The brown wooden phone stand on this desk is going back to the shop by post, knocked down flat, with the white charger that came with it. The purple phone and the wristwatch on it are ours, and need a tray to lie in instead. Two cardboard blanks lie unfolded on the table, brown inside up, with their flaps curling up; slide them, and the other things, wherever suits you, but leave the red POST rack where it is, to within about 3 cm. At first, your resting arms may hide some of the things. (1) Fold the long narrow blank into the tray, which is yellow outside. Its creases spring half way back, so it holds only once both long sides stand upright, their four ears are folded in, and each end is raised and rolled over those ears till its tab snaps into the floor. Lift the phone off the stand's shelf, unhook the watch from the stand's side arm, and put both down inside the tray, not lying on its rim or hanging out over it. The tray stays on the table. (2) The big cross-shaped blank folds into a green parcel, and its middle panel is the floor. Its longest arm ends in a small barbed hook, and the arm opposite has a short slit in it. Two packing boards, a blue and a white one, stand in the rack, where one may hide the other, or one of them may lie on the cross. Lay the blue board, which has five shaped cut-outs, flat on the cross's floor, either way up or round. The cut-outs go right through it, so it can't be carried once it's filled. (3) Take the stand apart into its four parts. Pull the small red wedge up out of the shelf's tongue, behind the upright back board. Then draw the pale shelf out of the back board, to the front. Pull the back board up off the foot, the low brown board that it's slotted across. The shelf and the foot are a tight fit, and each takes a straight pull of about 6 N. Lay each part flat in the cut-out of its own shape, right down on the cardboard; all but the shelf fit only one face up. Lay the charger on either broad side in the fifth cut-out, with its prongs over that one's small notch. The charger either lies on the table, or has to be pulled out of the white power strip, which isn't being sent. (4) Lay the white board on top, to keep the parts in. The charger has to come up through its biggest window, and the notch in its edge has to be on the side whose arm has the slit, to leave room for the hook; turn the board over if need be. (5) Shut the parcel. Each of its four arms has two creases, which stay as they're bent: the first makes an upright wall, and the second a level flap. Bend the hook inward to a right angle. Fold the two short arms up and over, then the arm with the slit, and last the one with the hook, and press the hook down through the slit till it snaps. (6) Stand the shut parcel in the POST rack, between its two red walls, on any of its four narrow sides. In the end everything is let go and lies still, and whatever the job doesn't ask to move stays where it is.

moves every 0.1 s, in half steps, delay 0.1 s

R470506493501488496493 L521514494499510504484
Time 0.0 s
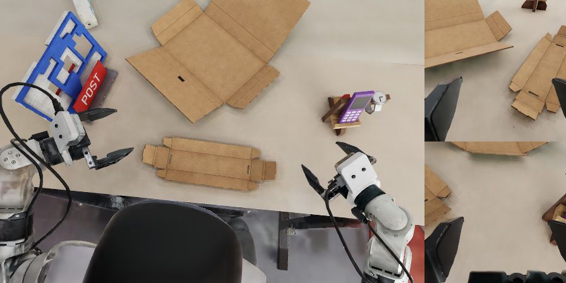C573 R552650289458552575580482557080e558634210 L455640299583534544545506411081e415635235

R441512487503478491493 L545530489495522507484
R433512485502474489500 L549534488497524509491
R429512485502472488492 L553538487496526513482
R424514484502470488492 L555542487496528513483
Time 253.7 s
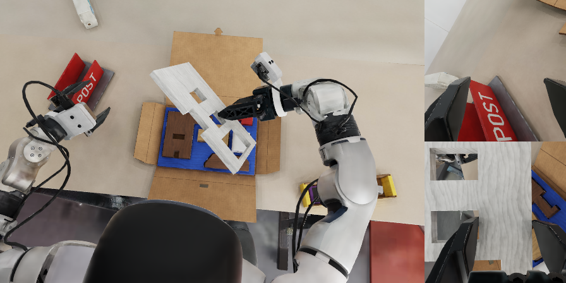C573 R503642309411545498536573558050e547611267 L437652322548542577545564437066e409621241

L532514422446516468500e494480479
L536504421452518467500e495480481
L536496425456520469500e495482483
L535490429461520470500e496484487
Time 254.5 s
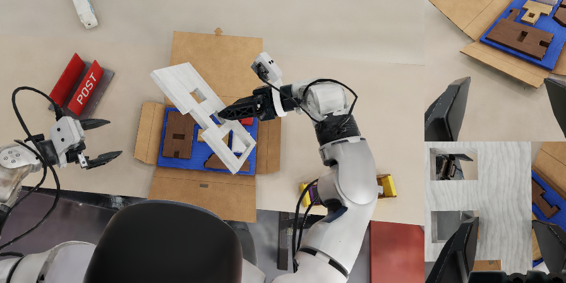C573 R503642309411545498536573558050e547611267 L447652298578549540542507410066e408616235

L510494476489508492500e499494496
L504500485491504497500e500496498
L499504492
L497506494
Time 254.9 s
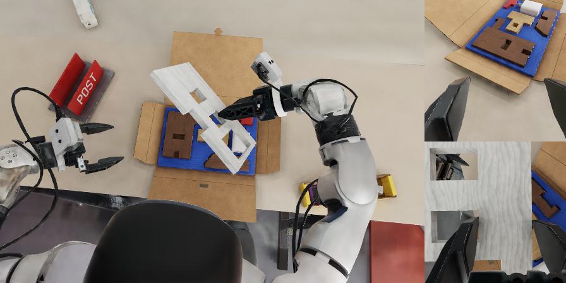C573 R503642309411545498536573558050e547611267 L450650295582546534538500408066e407616235

L497506494
L497506494
L497506496
L498504498
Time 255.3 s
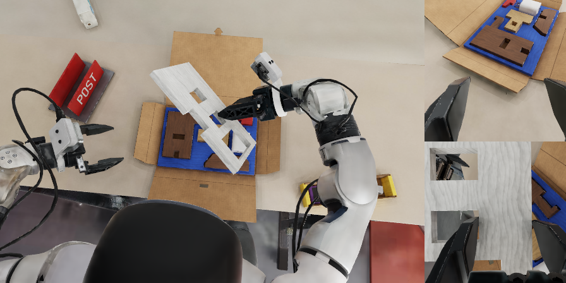C573 R503642309411545498536573558050e547611267 L449650295582547534538499408066e407615235

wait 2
R498504500507496493490
R498508502514490488490
R496512503519484483490
R497512505521482480490
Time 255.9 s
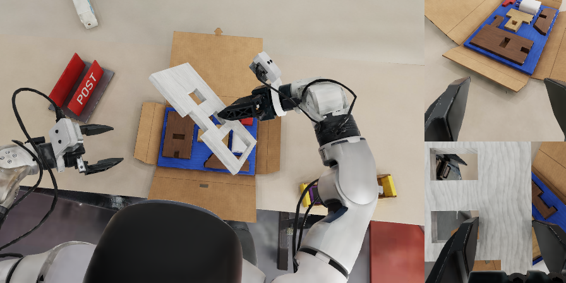C573 R503643310412548498537569562050e547611267 L449650295582547533538499408066e407615235

R492510503521480480490
R494510503521480480490
R494512503521480482490
R494512503521480482490
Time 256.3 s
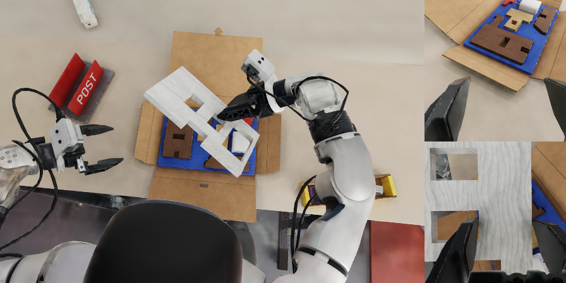C573 R502645311418557496537558573050e545610268 L449650295582547533538499408066e407615235

R494512503521480480490
R494510503521478480490
R495512505525478478490
R493514505527476477490
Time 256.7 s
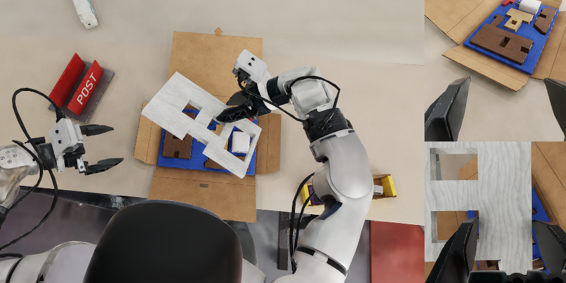C573 R502647311424565495533545583050e544609269 L449650295582547533538499408066e407615235

R495516507530476475490
R495518509530474473490
R495518509530474475490
R496518511528476475490
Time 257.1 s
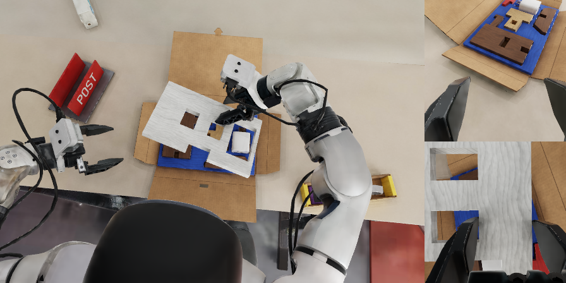C573 R501650312434575496526527593050e543608269 L449650295582547533538499408066e407615235

R495516509527480477490
R495516509525482480490
R497516507521484482490
R499516508520486485490
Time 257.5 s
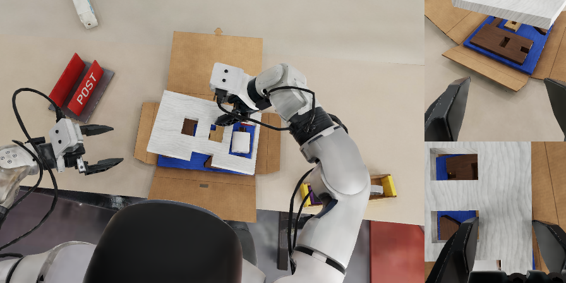C573 R500653313443582500517512598050e543608270 L449650295582547533538499408066e407615235

R499516506516488487490
R499516506513490490490
R499518504509492492490
R499520504507494493490
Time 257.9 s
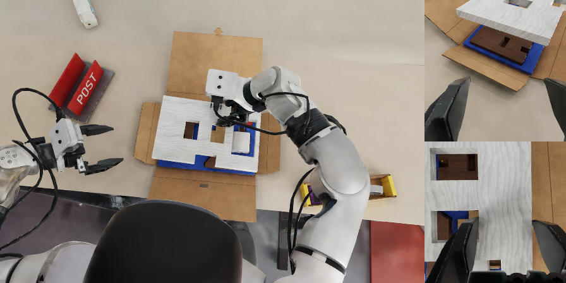C573 R500655313448585502511504599050e542608270 L449650295582547533538499408066e407615235

R499520504505498495490
R501520504
R501520504
R501520504
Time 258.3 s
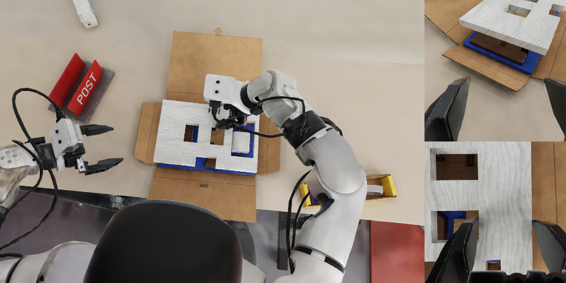C573 R500658313449586503509502600050e542610270 L449650295582547533538499408066e407615235

R501520504
R501520504
R501514504
R501508504
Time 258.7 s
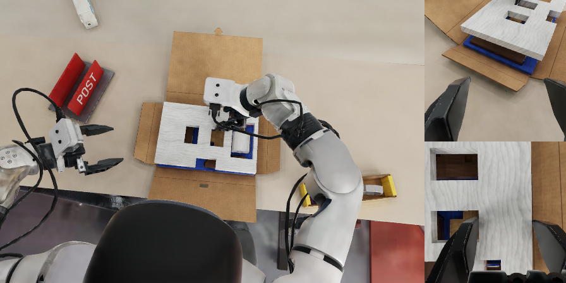C573 R500661313449586503509502600050e542612270 L449650295582547533538499408066e407615235

R501504504
hold
hold
hold
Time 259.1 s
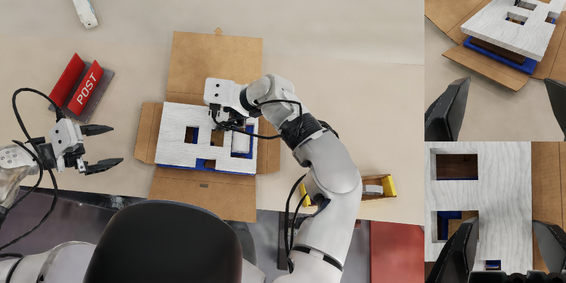C573 R500662314449586503509502600050e541612270 L449650295582547533538499408066e407615235

hold
hold
hold
hold
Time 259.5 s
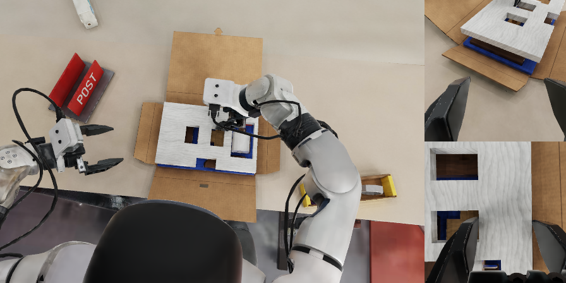C573 R500662314450587504509501600050e541612270 L449650295582547533538499408066e407615235

R498498500501500496490
R494496503503500493490
R492496503505500491490
R488492504505498491490
R492500503503500493490
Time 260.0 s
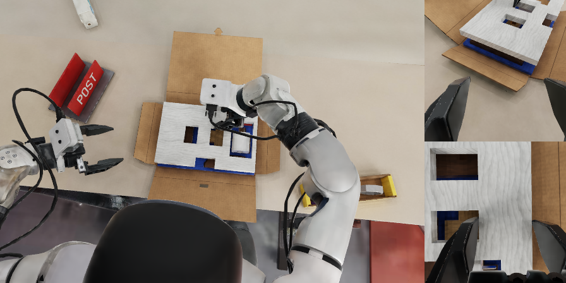C573 R499662314453588505509499600050e540611270 L449650295582547533538499408066e407615235

R496508503
R500514502
R502516500
R502516502
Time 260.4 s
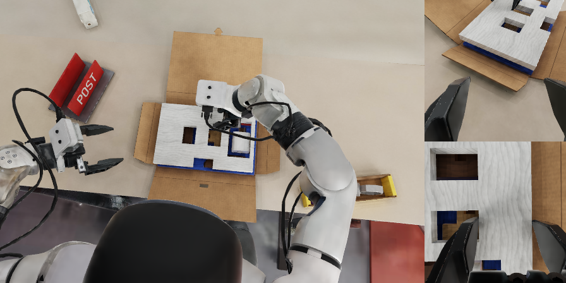C573 R498664314455589506509498600050e539612271 L449650295582547533538499408066e407615235

R500516502
R500512502
R502508500
hold
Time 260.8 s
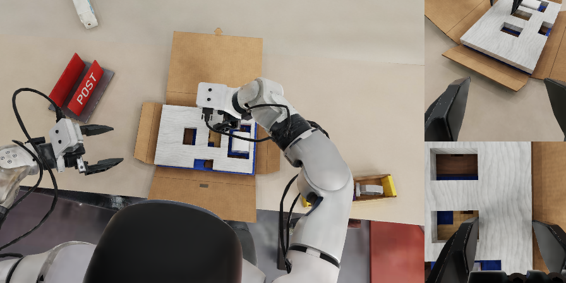C573 R498666314455589506509498600050e539613271 L449650295582547533538499408066e407615235

hold
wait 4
R502502500500500500514 L500508514500506502484
R502502500500500500510 L501516528499512504484
R502484500500500500507 L500524535497516507474
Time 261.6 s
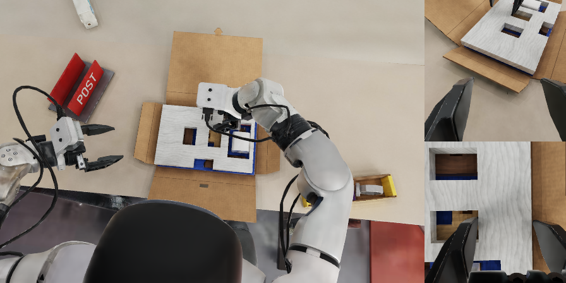C573 R498666314455589506509498600055e539613271 L450650297582547532536500407056e408616237

R500462500 L497534529493516507482
R498448500 L494538527493516507473
R492442499 L495538529493516505481
R518456489500502510491 L495538529491516508474
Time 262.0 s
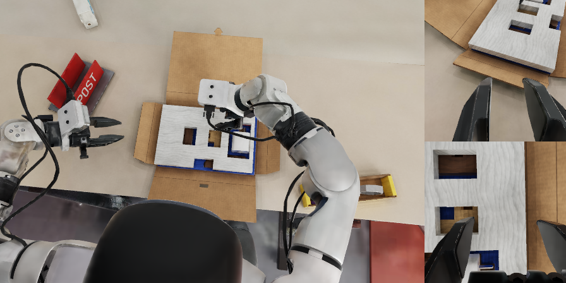C573 R499662315456589507510497599059e541611270 L450653304584549523526502403023e410620248

R545470478503508520491 L495536529491518508482
R562482472505510528482 L494528515493512507494
R556486471507508529486 L496520503495504505500
R547486476509506529492 L497510494
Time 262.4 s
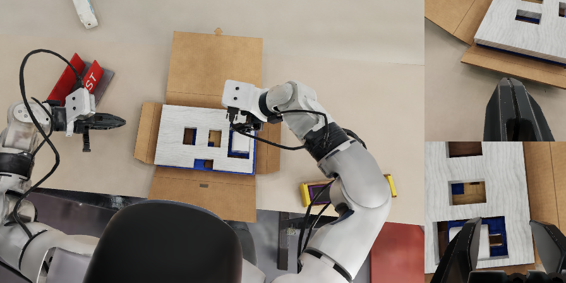C573 R510659311448585510517498599042e551610264 L450658309584553515518500402000e414624256

R549486478509506529486
R553486479509506529487
R554486481508506527493
R558484480511508529486
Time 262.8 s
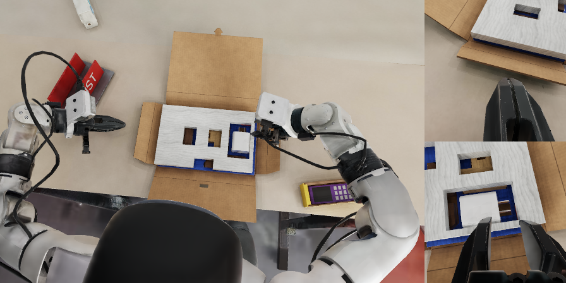C573 R521660306437576516523498597026e560613254 L449659308583553514517499402000e414624256

R560486482511510529486
R560484484510510527492 Le497488505
R537484494509506519500 Le497486505
R534484496507504515487 L503496504
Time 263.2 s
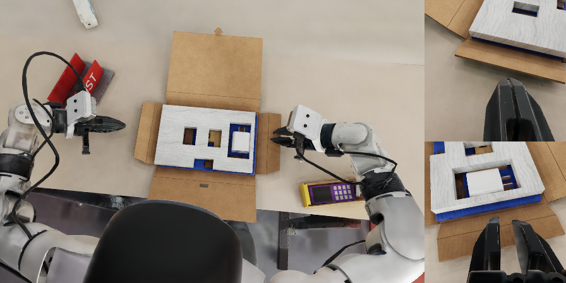C573 R531660302428566522529499596013e564615247 L449659308583554513516499401000e414624256

R531488493504504513487 L503498504
R533492493504506513500 L501498504
R527492493504504512500
R524490496506504509500
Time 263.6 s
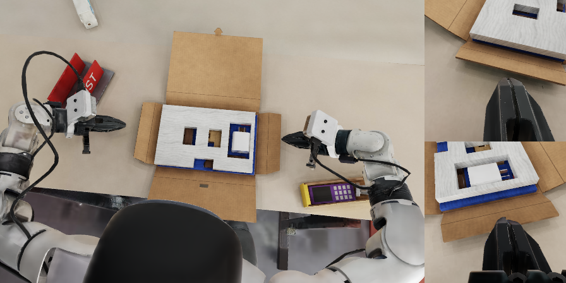C573 R536659300424560525531499595000e564617245 L450659308583554514517499401000e414623257

R520492497504504510500e499516492
R515494495504504510500
R518494499503504508500
R518492497503502506500
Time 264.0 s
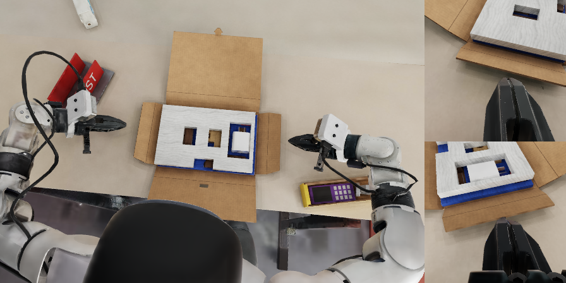C573 R539659299422556528533500594000e564619244 L450659308584553514517499401000e414623257

R513494496
R508496497
R504496499
hold
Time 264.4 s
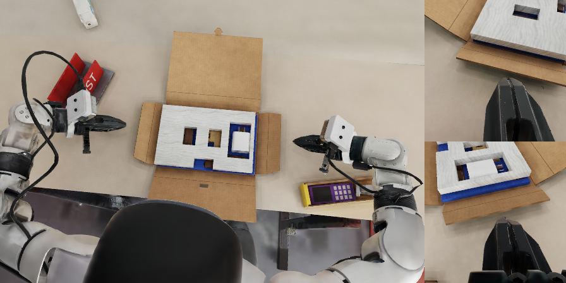C573 R542659299422555529534499594000e564620244 L450659308583553514517499401000e414623257

hold
R500496500
R498496500
hold
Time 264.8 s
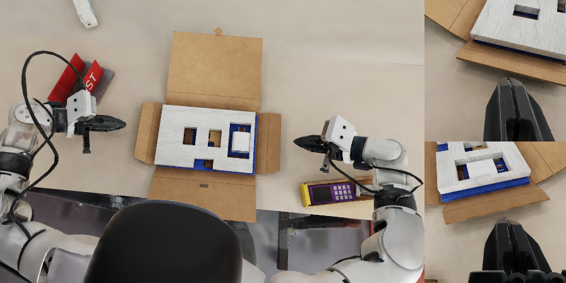C573 R542658299421555529534499594000e564620244 L450659308583553514517499401000e414623257

hold
hold
R494528501500502502500 L504530499
R488556504499502504500 L510558498
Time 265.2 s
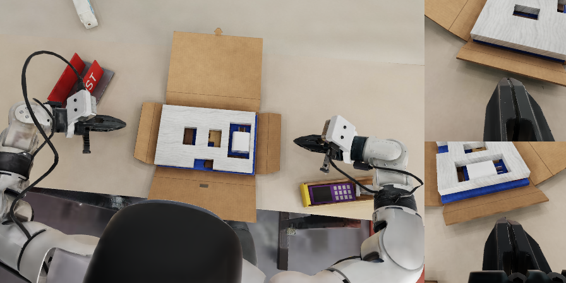C573 R541659299421554529534500594000e564621244 L450659308584553514517499401000e414623257

R488564504 L510570498
R478546502 L527552493
R464528500 L543532493
R443512501 L561514488
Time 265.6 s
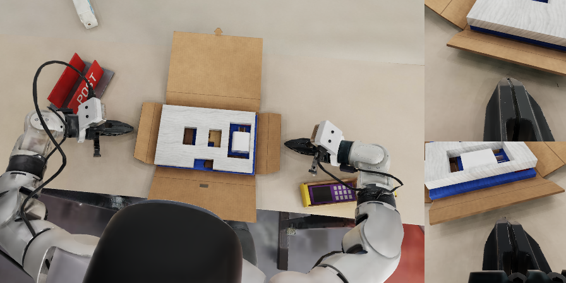C573 R538667300420551530535501594000e560626246 L453667309584553515518500402000e416628258

R436502502 L566508485
R441494501 L563500486
R443492501 L555492487
R469478499 L531480489
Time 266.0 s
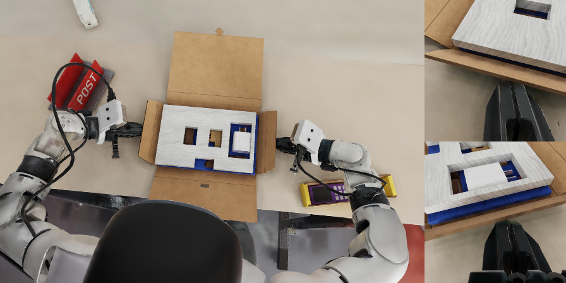C573 R529667301420552530536501593000e562624244 L463668308583553515518500402000e416628257

R486460498 L511464494
R490448502 L509452494
R487446504 L512448498
R473466507 L528466495
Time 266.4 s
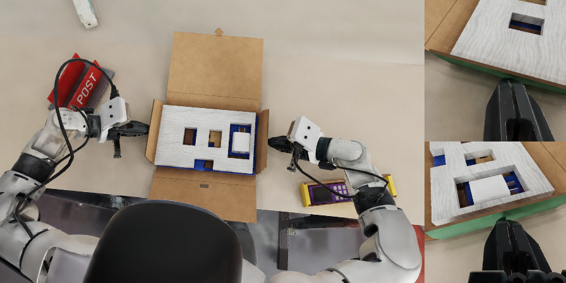C573 R527662300421554529536502593000e564621243 L464663307582555514518499402000e415625257

R463484506 L538486496
R468494505 L534494496
R470502505 L532504495
R472506505 L528510495
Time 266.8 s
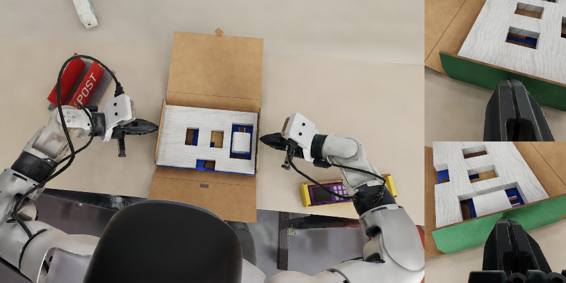C573 R523660301421553530536502593000e564620243 L468660307582555515518499402000e415625257

R472510505 L530514495
R480512503 L521516494
R484514501 L515518495
R488516500 L513520494
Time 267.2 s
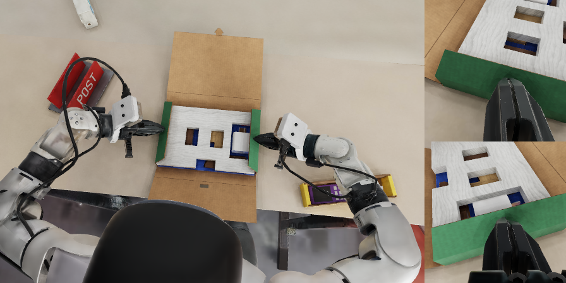C573 R520662301420553530536501593000e563621244 L471662307583553515518499402000e416626258

R488518500 L511522494
R490520500 L511522494
R493516497 L507518495
R497512496 L505514493
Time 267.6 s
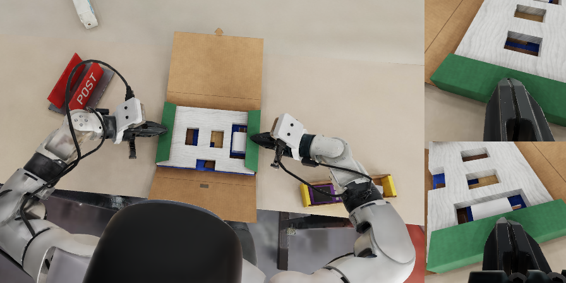C573 R518663302420551530535500594000e563622245 L472663307584552515518500402000e416628258

R499510494 L503512493
R499510494 L503512493
R499510494 L503512493
R499510494 L503512493
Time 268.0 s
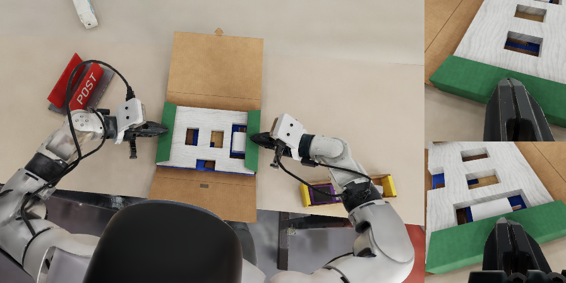C573 R518663302420551530535500594000e562623245 L473664307584552515517500402000e417628258

R499510494 L501510494
R499508494 L499508494
R499508496 L499508496
R500506498 L499506496
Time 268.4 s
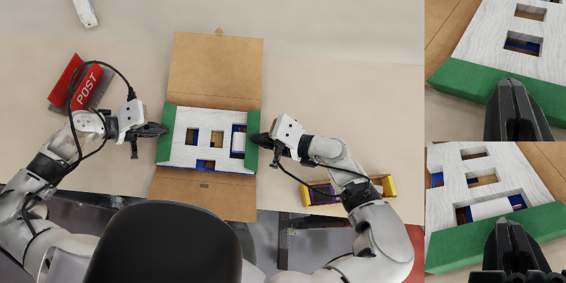C573 R518663302420552531535500593000e562623245 L473664307584552515517500402000e417628258

R500504498 L499506496
L499506496
L499506496
L499506496
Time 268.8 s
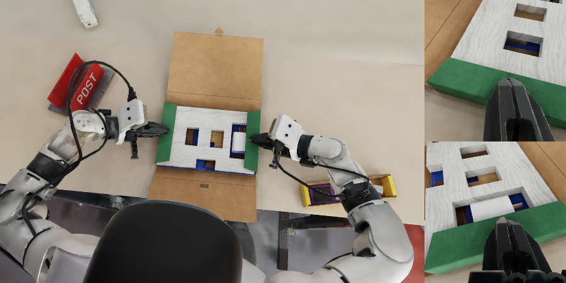C573 R518664302420552530535500594000e563622245 L473664307584552515517501401000e417628258

L499506496
L499506496
L499506496
L499506496
R508482497 L491486495
R515466493 L483468495
R519448495 L477452494
R516434501507502505500 L480438499
R532436497509504505500 L479446495514500502514
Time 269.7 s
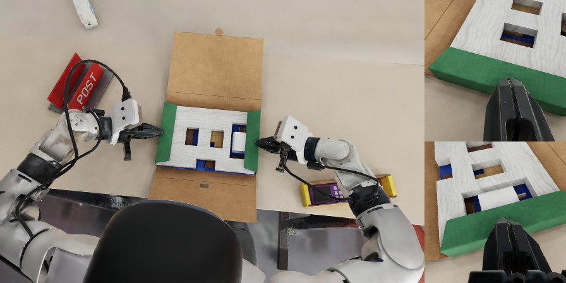C573 R522662299422556527535503594000e565619243 L469662305582556513518498402000e414625257

R551446492511508506500 L472462488522500511508
R564458485511510506500 L473476484529502516510
R568466485513510508500 L480476489533504515500
R567468489513510506500 L483480495533504513500
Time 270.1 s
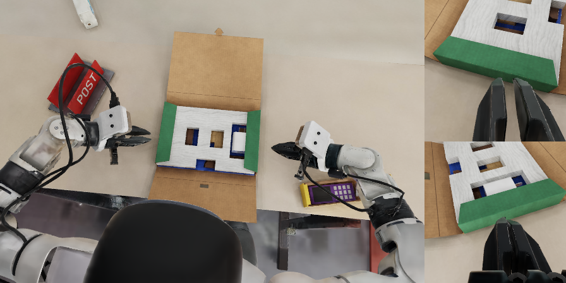C573 R531658294422555530539505592000e567615237 L463660301576562518518506402011e410618252

R569470489513510504500 L483480497533504513507
R573470488513510504500 L483480497533504513507
R573472488512512502500 L485480496531504513500
R575472490514512502500 L489480498532506511508
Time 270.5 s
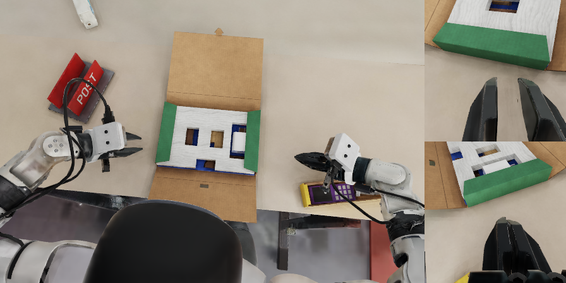C573 R543657289422553534543506590000e568613232 L458661297569568525516520403019e408612246

R579474487514512502500 L491480497532508509507
R577476489514512502500 L491480497530508507500
R550478498512508500500 L493480493534510507506
R526478508512506498500 L494484489539512506506
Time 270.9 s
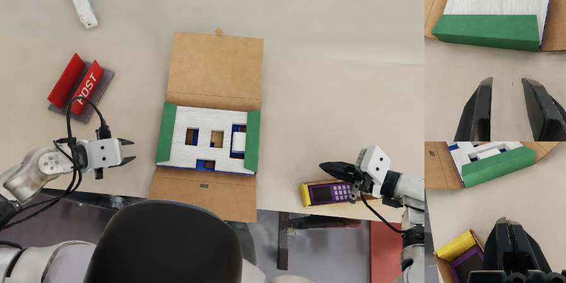C573 R554656285423551539548505588000e569614230 L455661294564569532512533406027e407608241

R510482511510502498500 L497486482543514503500
R508484511510502498500 L500488478543518501500
R506484511510502498500 L503490471542522497500
R506482513510502498500 L506494465541524493500
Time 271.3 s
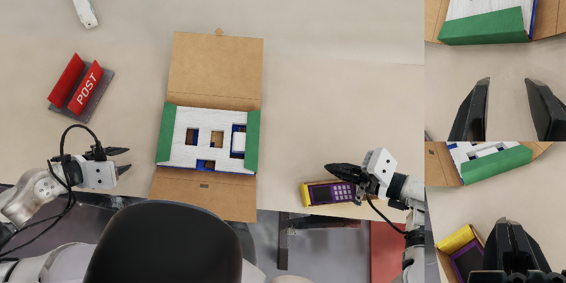C573 R556655284424551540548504587000e568614230 L453661290565563543505552415031e407611231

R504486510508502499500 L510498460539526490500
R503490506 L516502451537528488500
R503494504 L518506446534530484500
L520504448534530482500
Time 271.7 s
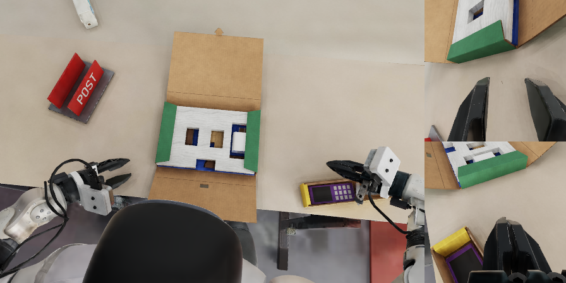C573 R556653285424550542549501587000e569614230 L454662284573549547498571430031e409617224

L514504461520522489500
L514504461514520490500
L513500466516518487500
L513500466518518487500
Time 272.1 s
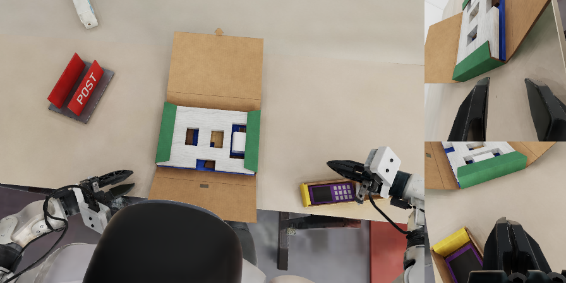C573 R557653285424550542549501587000e569614230 L456663279581537545495581442031e412623222

L508498472511514490500
L504496477509512492500
L505496481509510492500
L507496479511510490500
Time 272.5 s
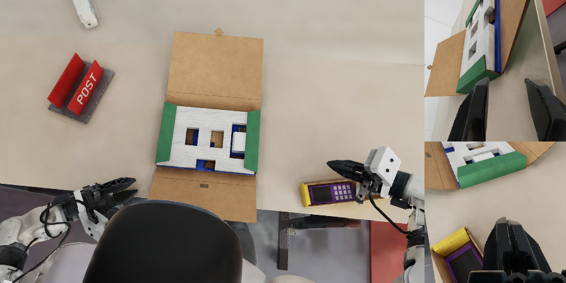C573 R557653285424550542549501587000e569614230 L457664275586530541494586449031e414628221

L506496477511512490500
L504496477511512490500
L503496481507508495500
L502496486503506495500
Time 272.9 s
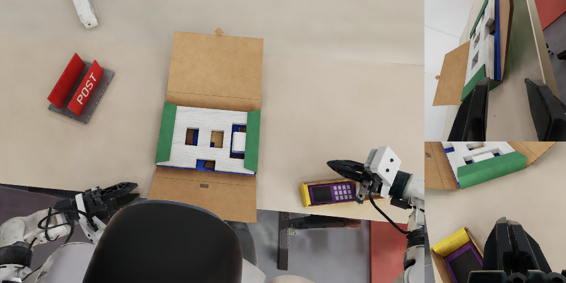C573 R557653285424550542549501587000e569614230 L458664273589524538495589455031e416632221

L501492492e492490501
L501492492e492488501
L501494494
L505494493
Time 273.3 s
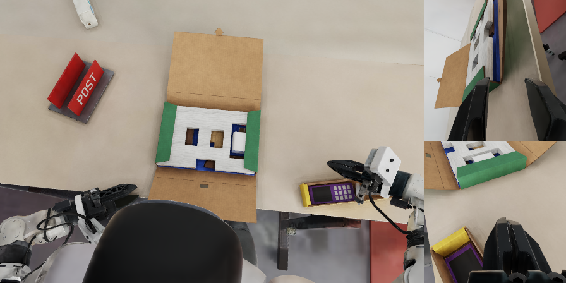C573 R557653285424550542549501587000e569614230 L458664272590523537494590457031e416632222

L503494495
L501494496
L502496498
hold
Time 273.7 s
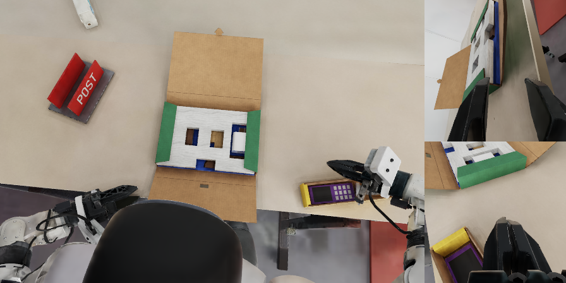C573 R557653285424550542549501587000e569614230 L458664271590522536496590456031e416632221

hold
hold
hold
L522504509494500501500
L543506517490500502500
